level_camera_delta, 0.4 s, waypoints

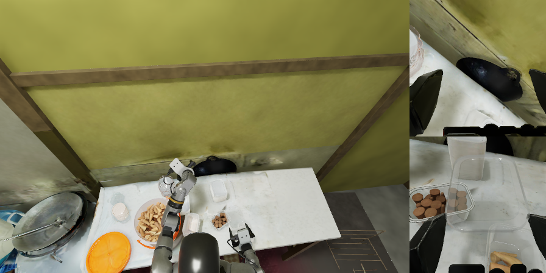R 175 1033 306, -18 39 90, 96 -11 25, 77. L -89 860 542, -18 63 75, 67 -49 57, 81. Camera 1132, 1 75 66, 100 -1 0

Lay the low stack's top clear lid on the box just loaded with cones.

R550533448488519511489 L500500500500500500501
